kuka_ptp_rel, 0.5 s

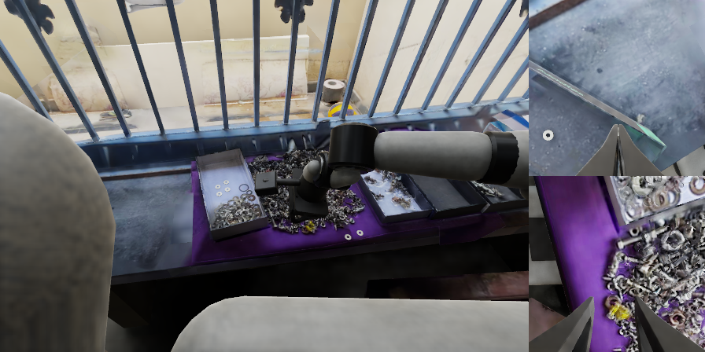R joints -56 38 -75 -121 18 63 -32, 403 -5 75, 9 22 -97, 100 0 9, 32. L joints -59 93 -77 -95 65 21 -30, 392 463 117, 41 -22 -89, -36 -93 6, 0. Torso joints 560. Base. Camera 62 61 549, 69 1 -72, 2 -100 1

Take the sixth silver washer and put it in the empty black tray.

R: PTP_REL {A1 -5.73, A2 7.35, A3 -4.88, A4 -0.97, A5 -1.49, A6 -0.69, A7 -5.58}
R: GRIP(32.5)
L: PTP_REL {A1 -1.44, A2 -0.90, A3 0.12, A4 0.14, A5 -11.17, A6 4.32, A7 3.24}
L: GRIP(0.0)
